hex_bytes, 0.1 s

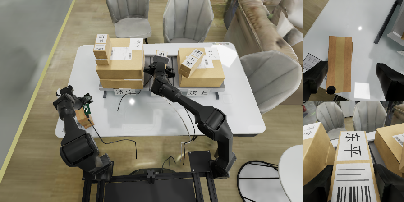R 40 677 596, 5 47 88, 99 12 -11, 62. L -386 790 434, -10 89 45, 89 -12 44, 83. Camera 954, -1 87 50, 100 1 0

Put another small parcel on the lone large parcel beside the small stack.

7F27F68167F68197E16348057E181181E7F982A000
